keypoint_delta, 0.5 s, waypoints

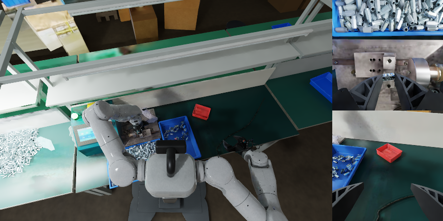R 421 1093 423, -32 56 76, 93 1 38, 80. L -215 1199 545, 0 100 0, -97 0 -26, 27. Camera 1314, -1 85 52, 100 1 0

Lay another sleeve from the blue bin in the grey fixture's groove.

L500513499488501496512501502
